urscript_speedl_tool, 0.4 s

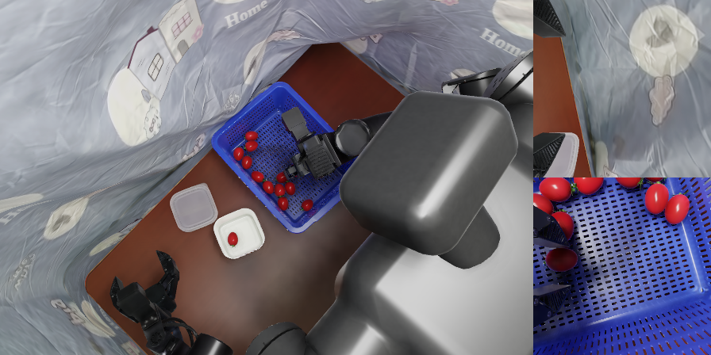R 91 1238 304, -10 99 10, 89 5 46, 45. L -298 1099 47, -44 58 69, 84 -1 54, 103. Camera 1273, 0 98 22, 100 0 0

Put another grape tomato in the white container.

speedl(in_tool([0.001, 0.008, 0.016, 0.00, 0.00, 0.00]), a=5) # right
rq_move(210) # right
speedl(in_tool([0.000, 0.000, 0.000, 0.00, 0.00, 0.00]), a=5) # left
rq_move(0) # left
